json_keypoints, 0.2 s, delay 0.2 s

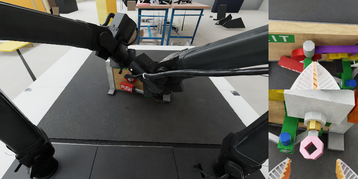R 289 -93 150, 72 -17 -68, -7 -98 18, 46. L 365 34 225, 71 -21 -67, -17 -98 13, 0. Camera -123 -2 487, 76 2 -65, 2 -100 0
{"right": {"points": [202.9, -72.6, 230.9, 291.2, -60.8, 143.9, 286.4, -126.1, 155.6]}, "left": {"points": [279.8, 59.2, 305.5, 363.5, 23.9, 226.4, 367.0, 43.4, 223.9]}}

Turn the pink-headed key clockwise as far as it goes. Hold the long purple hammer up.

{"right": {"points": [188.5, -45.0, 197.6, 291.9, -53.9, 129.1, 282.2, -114.1, 153.7]}, "left": {"points": [285.9, 57.9, 301.0, 366.4, 25.4, 217.6, 369.7, 45.0, 215.5]}}
